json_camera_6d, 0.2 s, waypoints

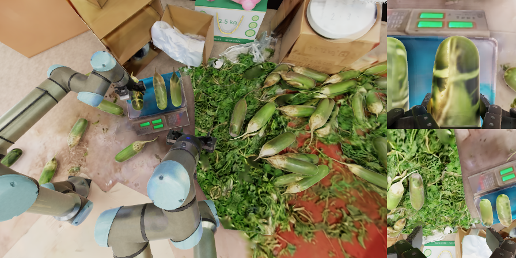R 6 12 609, 16 -31 94, -98 -17 11, 87. L -298 -183 932, 8 18 98, -97 23 4, 65. Camera 1029, -8 -18 -98
{"right": {"position": [0.006, 0.012, 0.609], "rotation": [-0.120, 0.936, 0.332, -0.979, -0.166, 0.115], "gripper": 0.087}, "left": {"position": [-0.298, -0.183, 0.932], "rotation": [0.217, 0.957, -0.195, -0.973, 0.228, 0.035], "gripper": 0.065}}

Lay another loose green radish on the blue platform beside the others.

{"right": {"position": [0.006, 0.012, 0.609], "rotation": [-0.120, 0.936, 0.332, -0.979, -0.166, 0.115], "gripper": 0.087}, "left": {"position": [-0.271, -0.183, 0.927], "rotation": [0.230, 0.953, -0.196, -0.970, 0.240, 0.033], "gripper": 0.042}}
